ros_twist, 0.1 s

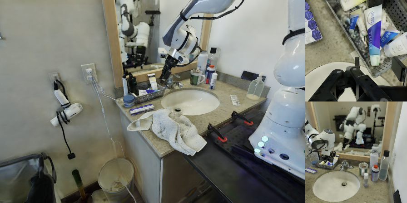R 624 85 126, 25 36 -90, 85 -53 3, 56. Camera -104 622 498, 72 -46 -51, -54 -84 0

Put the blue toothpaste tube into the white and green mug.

twist: {linear: {x: 0.000, y: 0.000, z: 0.000}, angular: {x: 0.00, y: 0.00, z: 0.00}}
gripper: {position: 0.056}
